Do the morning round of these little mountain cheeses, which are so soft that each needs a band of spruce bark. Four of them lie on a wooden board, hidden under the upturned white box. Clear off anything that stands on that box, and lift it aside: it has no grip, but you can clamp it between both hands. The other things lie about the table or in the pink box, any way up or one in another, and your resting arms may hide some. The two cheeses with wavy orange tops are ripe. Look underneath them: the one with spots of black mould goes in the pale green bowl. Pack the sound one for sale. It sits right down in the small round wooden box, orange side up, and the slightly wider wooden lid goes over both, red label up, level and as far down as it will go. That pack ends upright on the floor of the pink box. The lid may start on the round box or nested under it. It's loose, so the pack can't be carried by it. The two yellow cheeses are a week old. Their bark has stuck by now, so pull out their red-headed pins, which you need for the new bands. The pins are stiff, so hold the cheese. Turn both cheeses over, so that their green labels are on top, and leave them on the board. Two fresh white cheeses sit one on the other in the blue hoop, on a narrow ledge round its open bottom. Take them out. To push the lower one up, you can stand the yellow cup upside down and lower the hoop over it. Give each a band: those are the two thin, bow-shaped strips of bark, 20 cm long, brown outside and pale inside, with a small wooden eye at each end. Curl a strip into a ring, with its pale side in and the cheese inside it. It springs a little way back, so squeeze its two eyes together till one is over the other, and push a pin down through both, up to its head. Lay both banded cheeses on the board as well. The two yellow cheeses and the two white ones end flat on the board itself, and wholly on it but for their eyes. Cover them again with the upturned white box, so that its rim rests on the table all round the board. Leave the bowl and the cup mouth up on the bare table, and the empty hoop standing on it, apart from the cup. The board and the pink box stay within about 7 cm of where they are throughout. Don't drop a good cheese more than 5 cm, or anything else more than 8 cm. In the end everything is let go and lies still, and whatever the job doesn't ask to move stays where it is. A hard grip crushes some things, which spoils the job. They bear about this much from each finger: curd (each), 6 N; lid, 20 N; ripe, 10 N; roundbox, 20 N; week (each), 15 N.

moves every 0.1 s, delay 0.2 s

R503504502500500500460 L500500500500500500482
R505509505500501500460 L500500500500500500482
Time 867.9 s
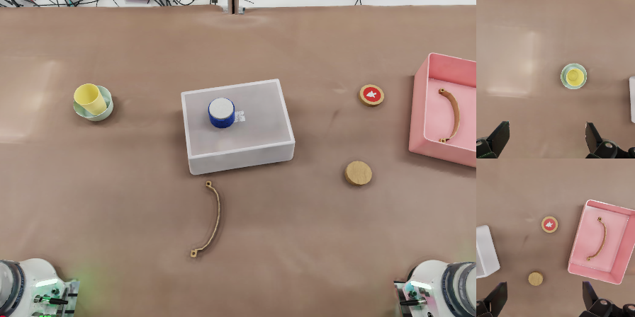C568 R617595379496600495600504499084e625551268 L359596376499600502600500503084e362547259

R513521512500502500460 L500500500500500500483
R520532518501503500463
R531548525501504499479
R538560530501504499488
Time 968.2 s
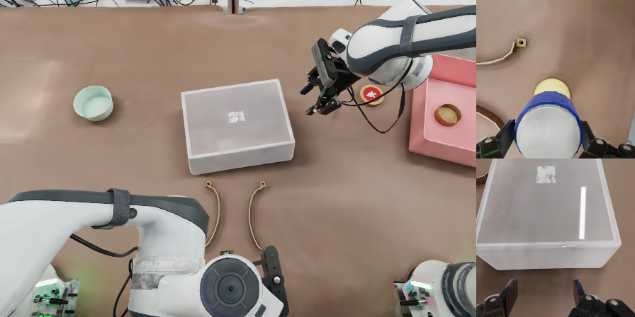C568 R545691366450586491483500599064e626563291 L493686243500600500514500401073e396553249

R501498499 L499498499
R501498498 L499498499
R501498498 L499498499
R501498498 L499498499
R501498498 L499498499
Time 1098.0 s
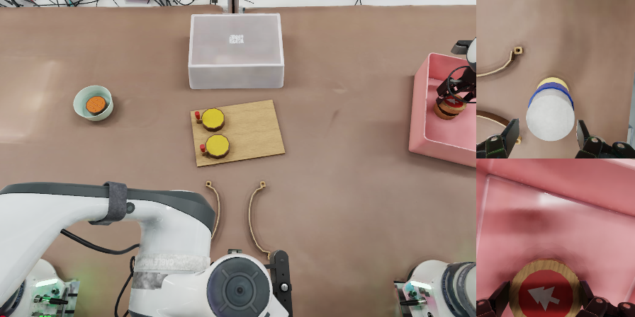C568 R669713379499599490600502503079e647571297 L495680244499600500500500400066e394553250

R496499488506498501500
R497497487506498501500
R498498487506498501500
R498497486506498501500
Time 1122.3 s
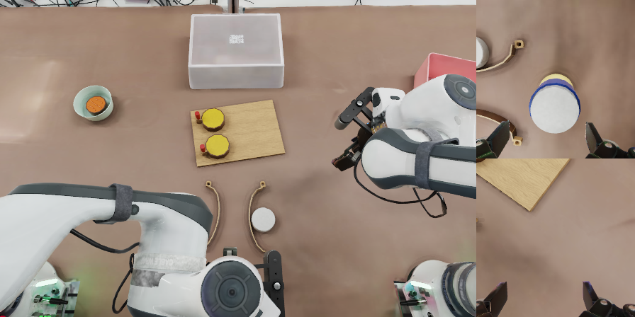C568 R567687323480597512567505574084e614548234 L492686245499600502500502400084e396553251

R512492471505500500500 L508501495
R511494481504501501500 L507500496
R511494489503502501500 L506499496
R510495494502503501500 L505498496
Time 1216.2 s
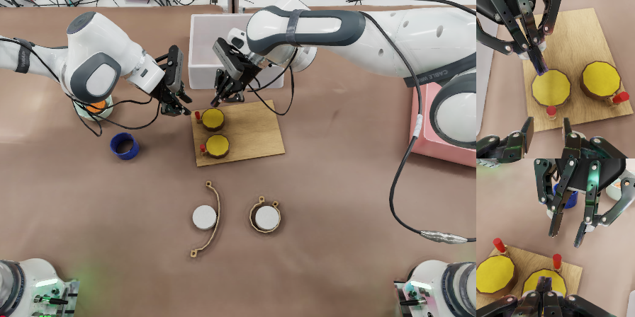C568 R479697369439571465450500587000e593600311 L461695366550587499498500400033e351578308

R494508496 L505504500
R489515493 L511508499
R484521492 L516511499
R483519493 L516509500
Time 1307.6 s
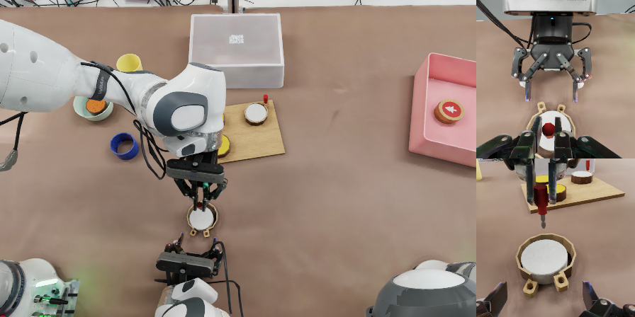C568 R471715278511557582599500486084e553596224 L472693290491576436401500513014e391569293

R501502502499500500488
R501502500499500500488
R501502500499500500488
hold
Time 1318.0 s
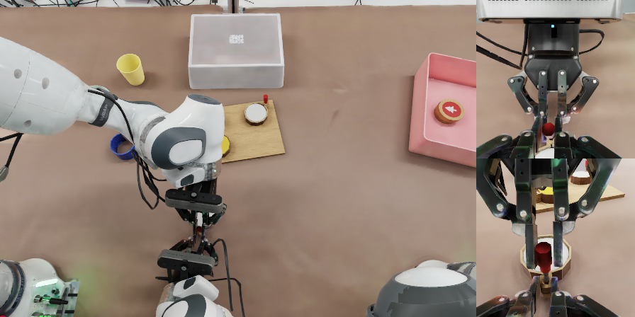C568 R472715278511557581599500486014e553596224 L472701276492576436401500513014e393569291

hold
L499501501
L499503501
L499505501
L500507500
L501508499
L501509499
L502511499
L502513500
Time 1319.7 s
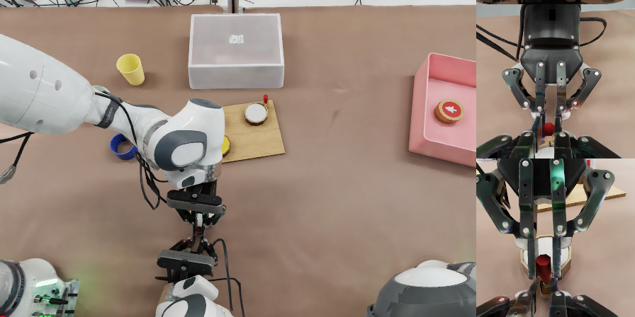C568 R471715278511558581599500487014e553596224 L471705277491576435401500513014e394572294

L501502499
hold
hold
hold
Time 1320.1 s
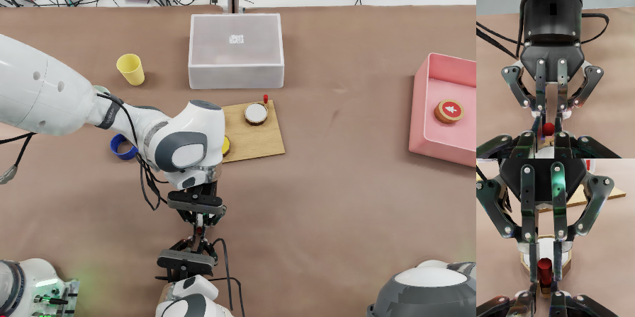C568 R471715278511557581599500487014e553596224 L471706277491576436401500513014e395572294

L500501499
L500503499
L500505499
L499507499
R500500499500500500522 L499509499
R499500499500500500522 L499510499
R499499499500500500522 L499509499
R499499500500500500514 L499507499
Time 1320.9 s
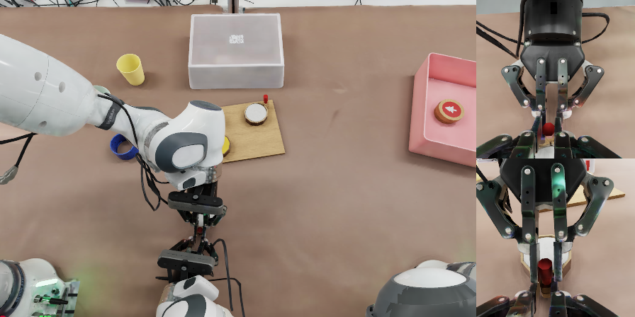C568 R472715278511557581599500487021e553596224 L472707277492576436401500513014e395572294

L499507499500500500518
L499507499500500500518
L499507499500500500518
L499506499500500500511
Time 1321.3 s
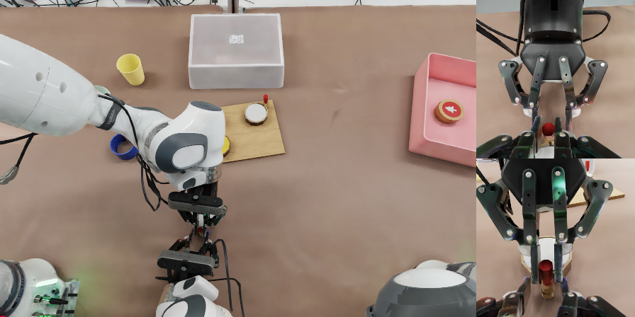C568 R471715278511557581599500486036e553596224 L472708277492576436401500513020e395573295

L499503499
hold
R499498501
R499498501
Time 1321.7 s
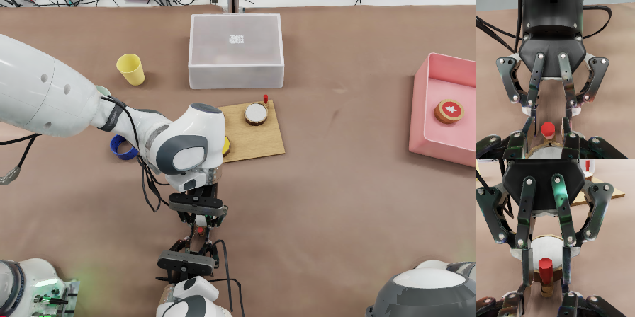C568 R471715278511557581599500487036e553596224 L472709277492576436401500513031e395573295

R499498501
R499498501
R499498501
R499498501
R499498501
R499498501
hold
L499494500
L499489500
L498477505502501499500
L496465511504502499500
R501499496 L490461530510507496540
R502499490 L484461547516511493540
R501494479497499499500 L477466565522515490540
R501488469496499499500 L472472575526518489540
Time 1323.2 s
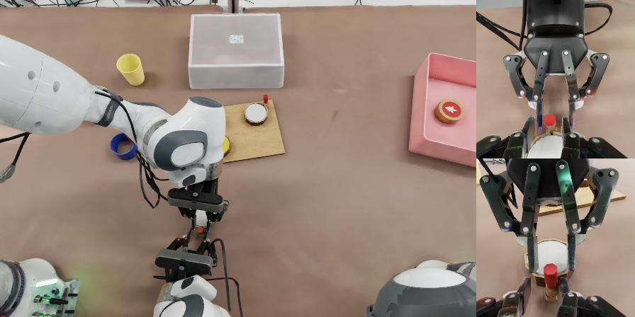C568 R470714279511556582599501486036e553596224 L472705282492580441401502516037e394570292

R503483472486498500540 L469478580527518488529
R506479480477496500540 L468483582526518488517
R512478500467495500540 L468485582526518489505
R518479519460495501536 L468487583525517490500
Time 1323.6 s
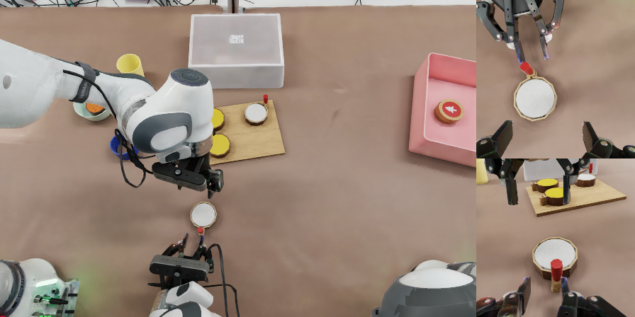C568 R468709274509560580599501488042e555592225 L468698305494593465406507533081e388562285

R523482529457495501523 L470487579524517490500
R524486529458495502511 L472487576523516491500
R522496519462495503500 L475488567521514492500e478494500
R518505507467495503500 L476488560518513493500e478497504
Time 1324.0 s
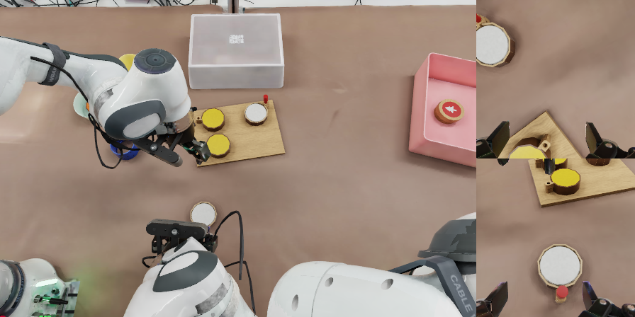C568 R469701284505586551600497495084e562578240 L460695334504600494415507552084e381558282

R513518494475496503500 L481489546514510495500
R509527485482497502500 L485491537511508496500
R505528480489498502500 L491494525508506497500
R503526479493499501500 L494495519506505497500e485502508
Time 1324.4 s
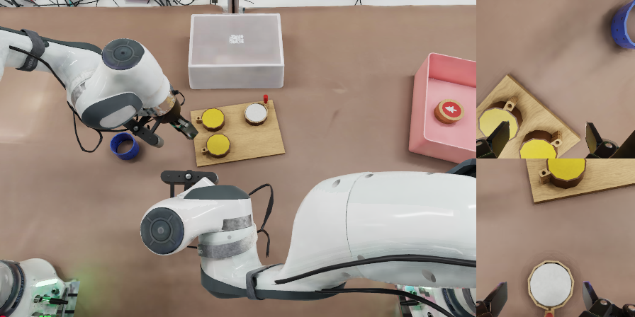C568 R472701292502596529600498499084e568572253 L455693350510599509421502561084e377558283

R500521481495500501500 L495497512503504499500e487502508
R499516484495500501500 L495498508
R499512487496501502500 L497499505
R499510488496501502500 L500499502
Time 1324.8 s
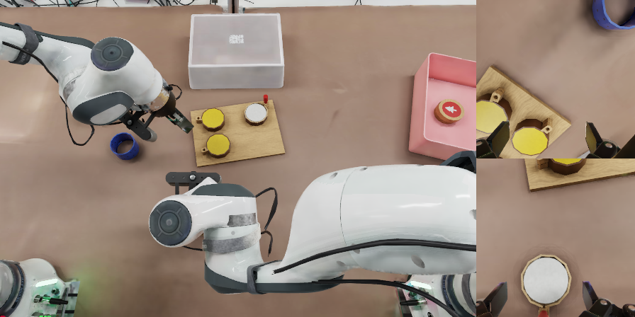C568 R474705290502597524600498501084e568572255 L454692355513598515425499566084e375558284

R499510488496501502500 L501499502
R500510488496501502500 L501498502
R500510488496501502500 L500498503
R500510489496501501500 L500498503
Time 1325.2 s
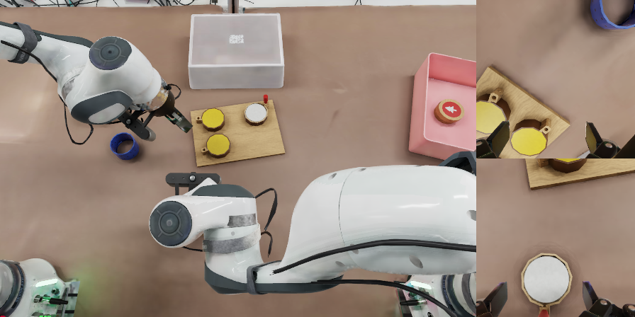C568 R473705289501597524600498501084e567573255 L453692355513598515425500566084e374558285

R500511489496501501500 L499498503
R501511489496501501500 L499498503
R501511489496501501500 L499499503
R501511489496501501500 L499499503
R501511489496501501500 L499499502
R501511489496501501500 L500499502
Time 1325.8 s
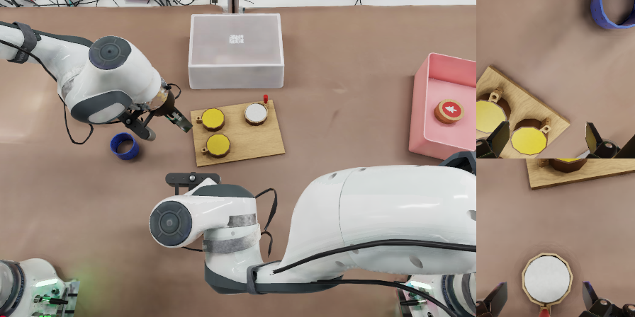C568 R473705289501597524600498501084e567573255 L453692355513598515425500566084e374558285

R500515490497501501500 L500499502
R500518494 L499499502
R500521497 L499499503
R500522499 L499499503
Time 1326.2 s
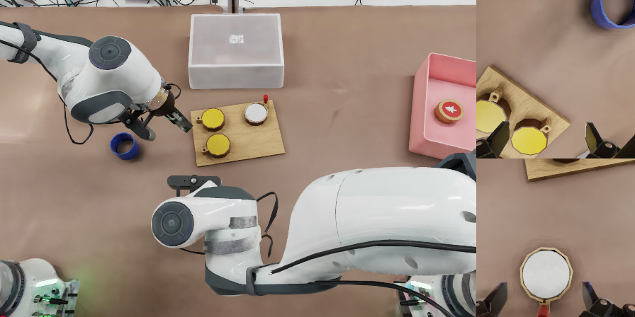C568 R473708287501598521600499500084e566574255 L453692355513598515425500566084e374558285

R499518500 L499499503
R499514504 L499499502
R498510507 L499499502
R497507509 L500500502
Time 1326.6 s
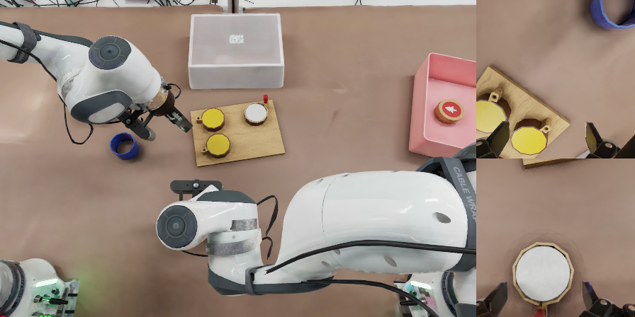C568 R474714286501598520600499501084e564576256 L453692355513598515425500566084e373558285

R496507510
R496505508
R496504510
R496504511
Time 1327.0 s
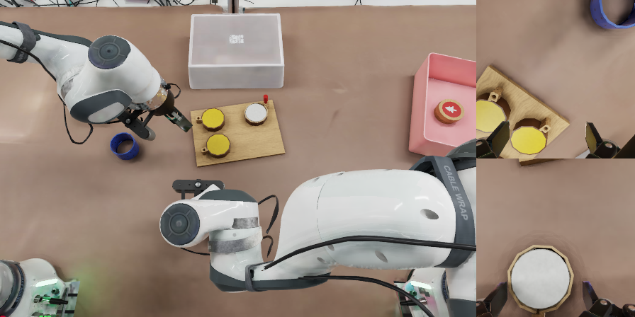C568 R474716287501598520600499501084e564577256 L453692355513598515425500566084e373558285

R495503512 L500499502
R495503511 L500499502
R494502509 L500499502
R494501507
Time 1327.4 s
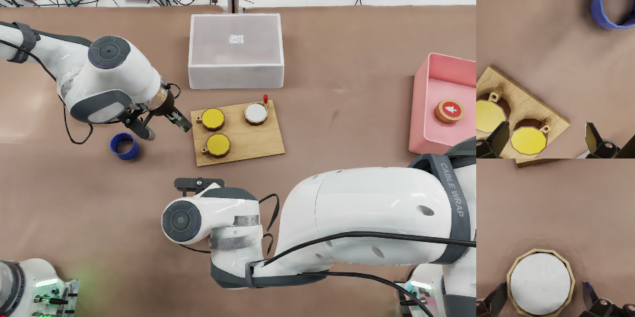C568 R475717289501598520600499500084e563578257 L453692355513598515425500566084e373558285

R494501506
R494500506
R494500506
R494500506
R494500506
R494500506
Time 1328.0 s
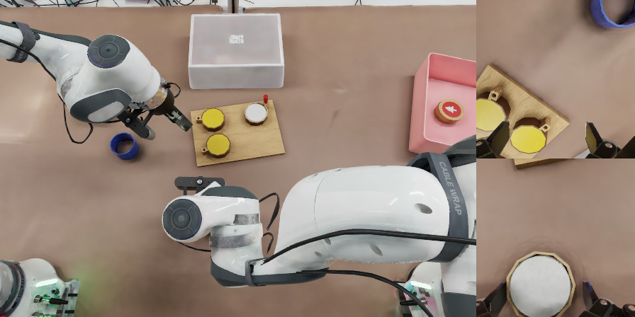C568 R475718289501598520600499500084e563578257 L453692356514598515424500565084e373558285

R494500505
R495501503
R497501501
hold
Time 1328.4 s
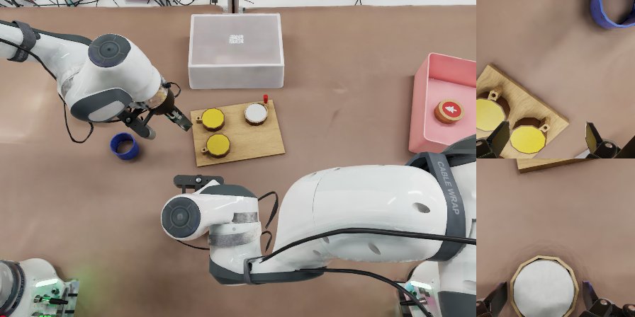C568 R474717290500598520600500500084e563578258 L453692356513598515424500565084e373558286

hold
hold
hold
R500499499500499500488 L498500501501497500500
R501499499500499500488 L496500503501495500500
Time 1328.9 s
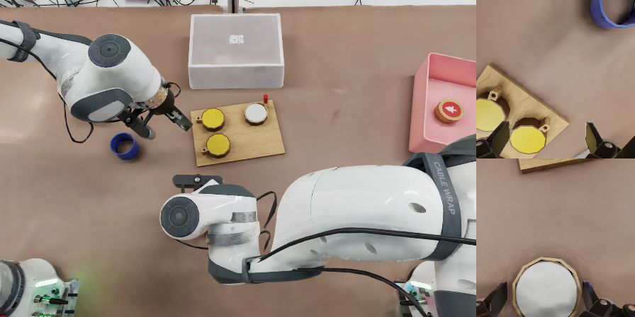C568 R473718291500598520600500500084e562579258 L453692356513598515424500565084e373558286

R501499499500500500489 L489499507500488500500
L483499511500482500500e497498498
R501495499 L474498516501472500500e499497495
R501490499 L468497520501466500500
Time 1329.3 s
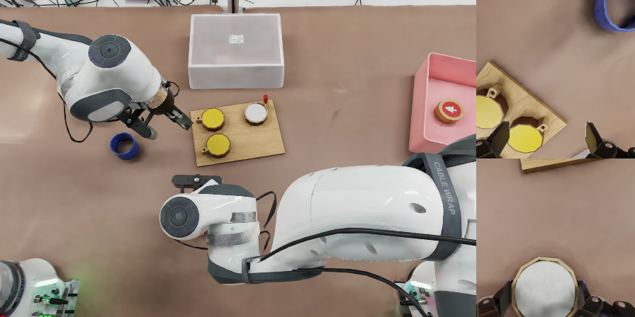C568 R473718291500598520600500500073e562579258 L452692356513598515420501559084e373558286

R507481507500498500500 L464496522501461501500
R513472515500495500500 L462495523501460501500
R527468532500486500500 L463493522502460502500
R541467546500480499500 L465491521502461502500
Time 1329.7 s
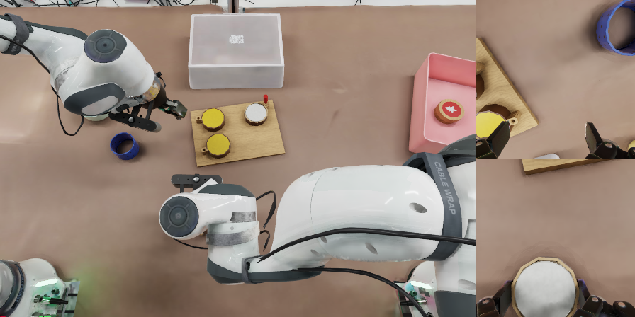C568 R473717291500598521600500502073e563578258 L444693362507598517404502528084e372558286

R555471557499476500500 L470490518502465502500
R563476563499474500500 L473489516502468502500
R565480562499474501500 L478489512502475501500
R564482557499474501500 L482490509502479501500
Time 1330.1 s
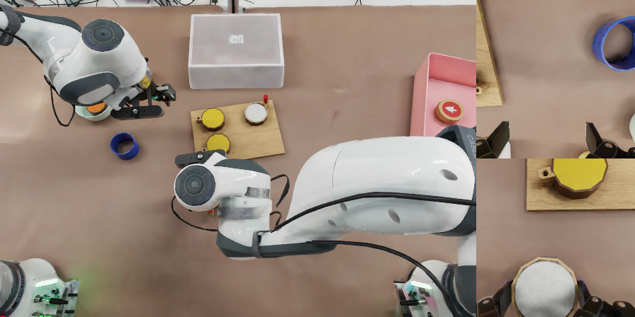C568 R480711307497598521598499521073e569574263 L434693369499598518401501489084e372559287

R560483552499474501500 L487491506502485501500
R557483550499474501500 L490492503501489501500
R552485545498473501500 L495492501501493501500
R548487541498473501500 L497493499501496501500
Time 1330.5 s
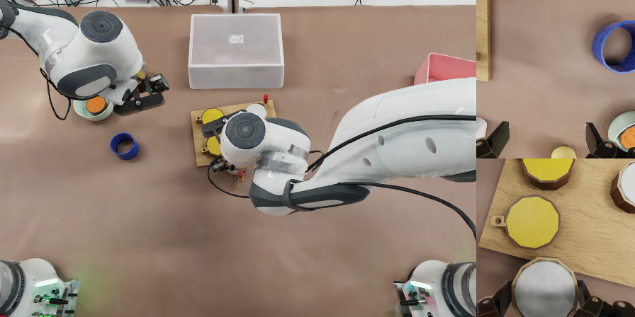C568 R497709329492598519588498547073e578569273 L429693372494598518405501468084e372559287

R540491532498478502500 L499493498
R533495525499484502500 L499494498
R522502512499489502500 L499494498
R513509502499492502500 L498494498
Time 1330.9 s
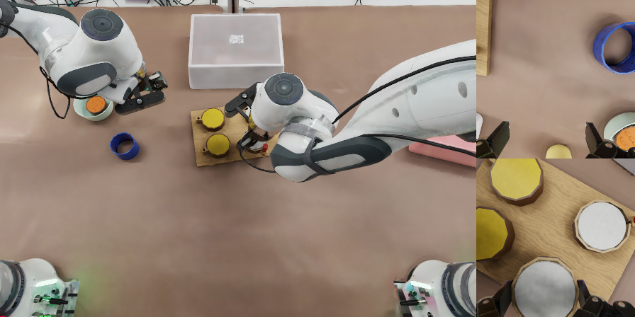C568 R511708346488598516574498568073e587568282 L428692373493598518407500464084e372559287

R504515493499495502500 L498493498
R500519490499497502500 L499493498
R499518490 L499493498
R499514492 L499493498
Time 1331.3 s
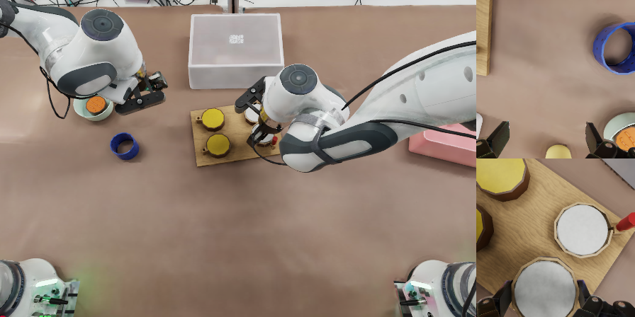C568 R516711350487598515568498573073e590569286 L428692373493598518407500464084e372559287

R499506494 L499493498
R499500496 L499493498
R499499496 L499494498
R499499496 L499494498
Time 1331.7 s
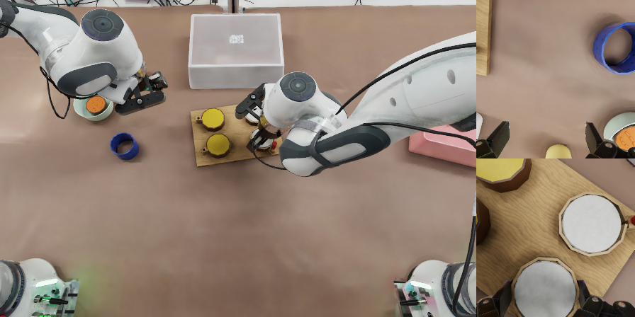C568 R516715349486598514568499574073e588572288 L428692373493598519407500464084e373559287

R499499496 L499496497
R499499496 L498499497
R499499496 L498500497
R500499496 L498501496
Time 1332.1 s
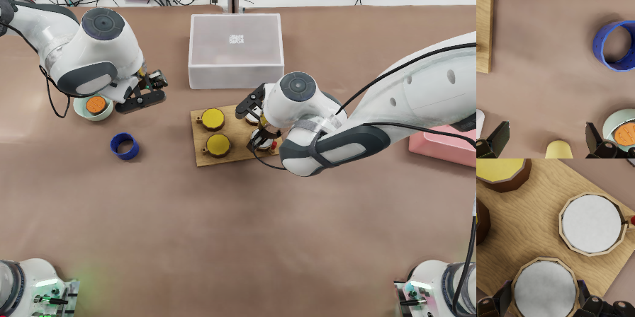C568 R516715349486598514568499574073e588572288 L428690373492598520407500464084e373558285

R501499496 L499501496
R501499496 L499501496
R502499496 L499501496
R502499497 L499501496
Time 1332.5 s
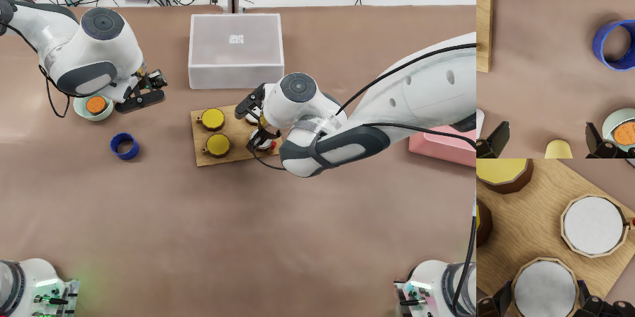C568 R515715349485598514567500574073e588572288 L428690373492598520407500464084e373558285

R502499497 L499501496
R502499497 L499501496
R502499497 L499501497
R502499497 L498501497
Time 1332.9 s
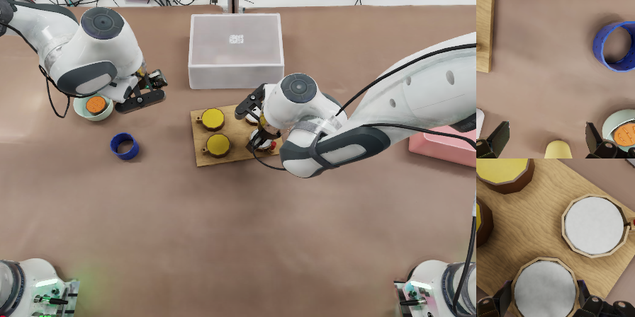C568 R515715349485598514567500574073e588572288 L428690373492598519407500463084e373558285

R502499497 L498501497
R502499497 L498500498
R502499497 L499500498
R502499497 L499500498
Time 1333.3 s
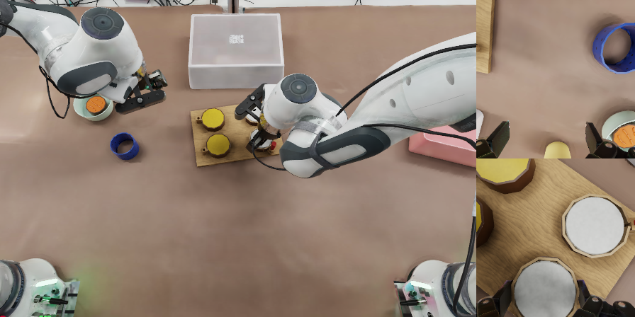C568 R515715349485598514567499574073e588572288 L428691373493598519407500463084e373558285

R502499497499501500511 L495500500
R502499497499501500511 L490500501500499500500
R502499498499501500511 L479500506500497500500
R502497500 L469499509500495500500
R501490503 L456499514500492500500
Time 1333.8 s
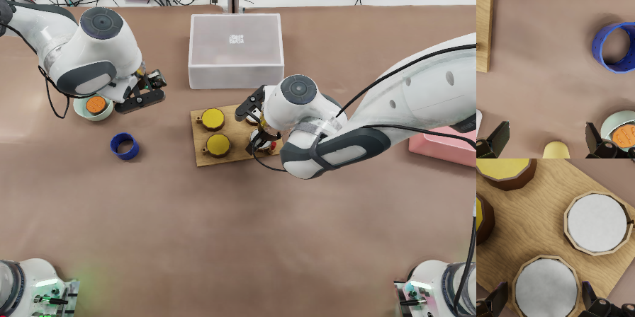C568 R515716348485598514567500575083e588572288 L427691373492598519408500462084e373558285

R500484504 L447499517500491499500
R499470504500501500500 L446500517500491499500
R499459504499500499500 L449500516500492499500
R483454499497495496500 L460500513500494499500
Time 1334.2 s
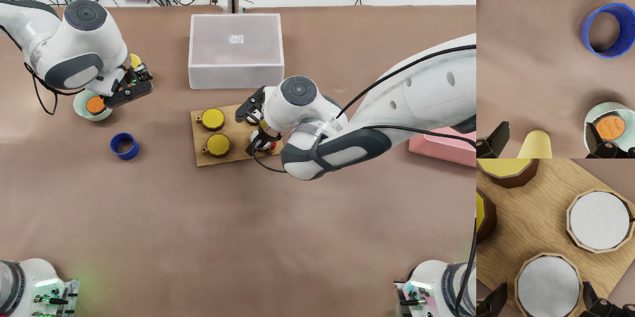C568 R515715347485598514566500575084e589571287 L415691377490598518412499453084e371558285

R466453495495491494500 L469501510500495499500
R444461491493487492500 L480500507
R427472491492485491500 L487500505
R424488492491485492500 L493500504
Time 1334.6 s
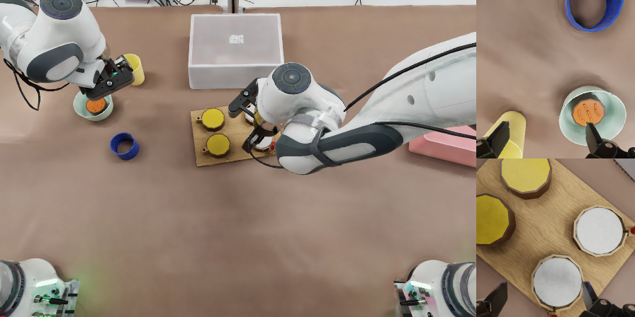C568 R511704345489599512562497578084e590567283 L402691382488598517416499445084e368557285

R424503494491486492500 L496500503
R441523500491490495500 L498500503
R457535505492493497500 L498500503
R474535509494496499500 L498500503
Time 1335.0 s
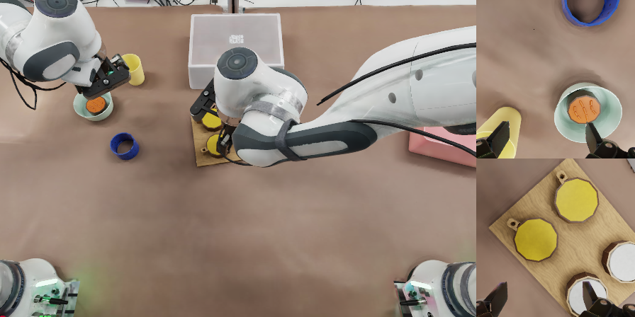C568 R494696340498600506549496587084e584571283 L400691382487598516417499444084e367557285

R485528510495498500500 L498500503
R489516510497499500500 L498500503
R490505510 L499500502
R491500509
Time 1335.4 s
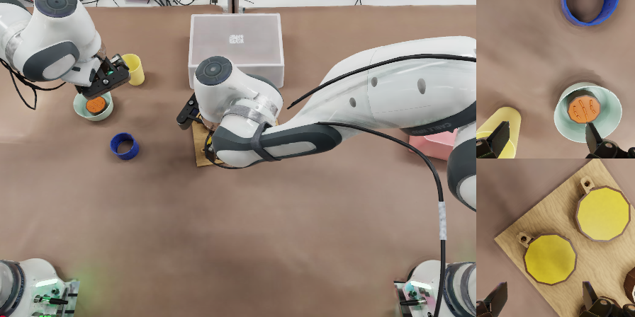C568 R487706339501600501545498589084e578580287 L400691382488598516417499445084e367557285

R492500509 L502501500
R493501508 L503501499
R493501507 L504501498
R493501507 L504501498
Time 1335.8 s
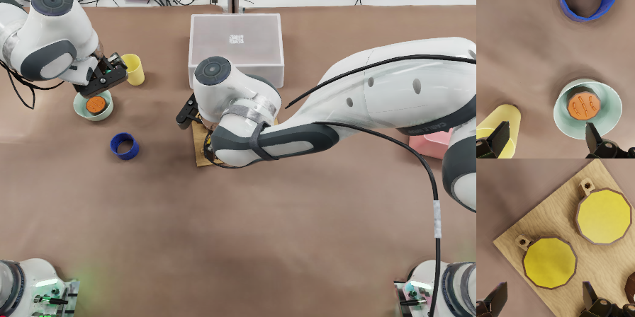C568 R487706340500600502545498589084e577581288 L399690383488598517416499445084e367557286

R493501507 L504501498
R493502507 L503501498
R494502505 L503501498
R495503503 L503501498
R497502501 L502501499
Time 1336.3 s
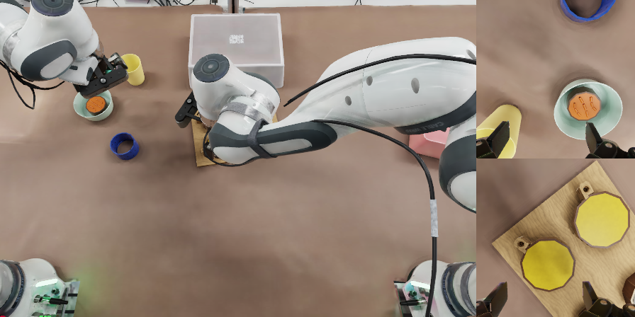C568 R486706341501600501545499590084e577582288 L399690383488598517416499445084e367557286

R497500500 L502501499
R498499500 L501502499
R498499500 L501502499
R498499499 L501502499
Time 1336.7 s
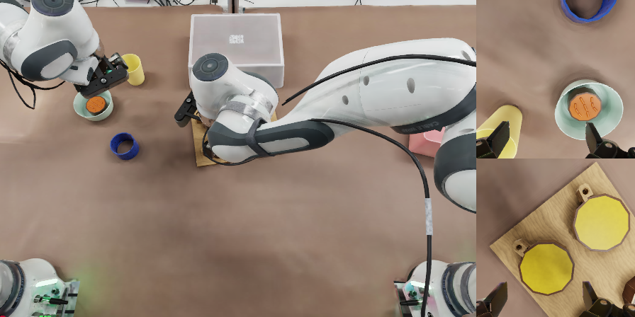C568 R485706342501600501545499590084e576583289 L399690383489598517416500446084e367557286

R498499499 L501502499
R498500499 L501502499
R498500499 L501502499
R498500499
R498500499
R498499499
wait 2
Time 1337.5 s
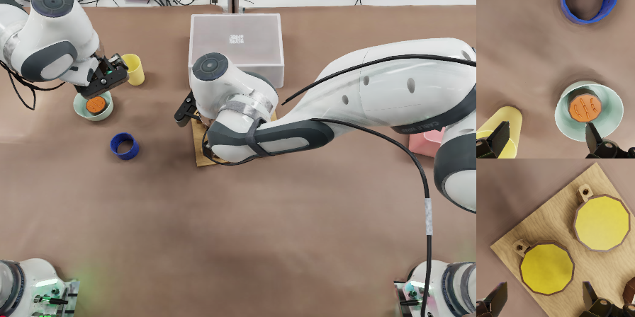C568 R485706341500600501545499589084e576583289 L400691383489598517416500446084e367557286

R499506501
R498512501
R498518501
R497521501
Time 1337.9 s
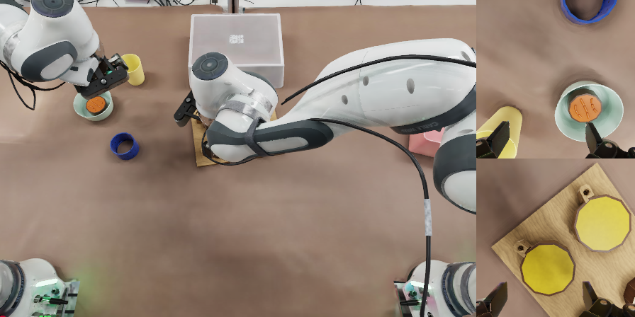C568 R485706341500600500545500589084e576583289 L400691383489598517416500446084e367557286

R496518502
R493515504
R491511505
R490509506
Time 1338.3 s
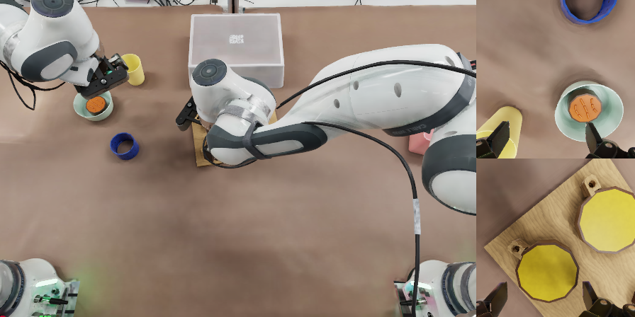C568 R486712341502600499545500589084e574586290 L400691383489598517416500446084e367557286

R489508506
R489507507
R488506507
R489504507
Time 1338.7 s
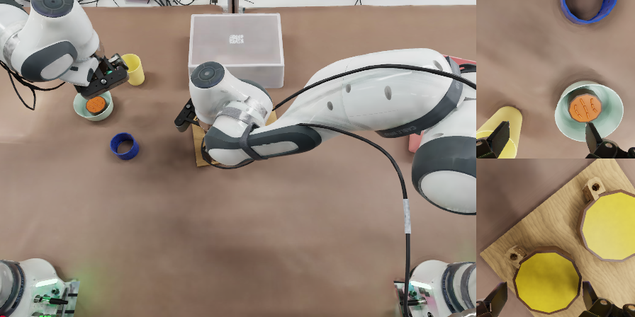C568 R484715342501600499545500589084e573589291 L400691383489598517416500446084e367557286

R492503506
R495501504
R497501503
R499500503
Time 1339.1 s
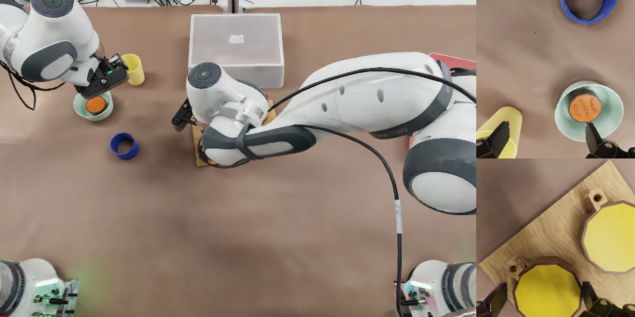C568 R481716343500600499545500589084e572591291 L400691383489598517416500446084e367557286

R499500502
R499500502
R499500502
R499500502
R499500502
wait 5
R501500501500500500491 L505497500498498499500
